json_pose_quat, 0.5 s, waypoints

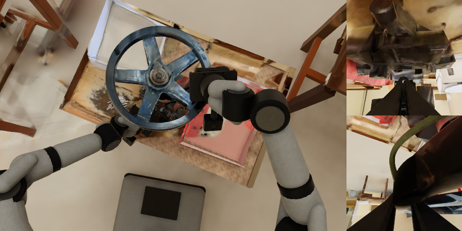R 544 -67 410, 54 15 -83, -25 97 1, 20. L 476 77 80, 54 -30 -78, 50 87 1, 3. Camera 328 -24 1103, 14 3 -99, 18 -98 0
{"right": {"position": [0.544, -0.067, 0.410], "rotation": [0.291, -0.116, 0.949, 0.043], "gripper": 0.020}, "left": {"position": [0.476, 0.077, 0.080], "rotation": [0.319, 0.244, 0.912, -0.082], "gripper": 0.003}}

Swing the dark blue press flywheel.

{"right": {"position": [0.545, -0.067, 0.410], "rotation": [0.291, -0.115, 0.949, 0.043], "gripper": 0.000}, "left": {"position": [0.480, 0.077, 0.083], "rotation": [0.323, 0.243, 0.911, -0.081], "gripper": 0.001}}
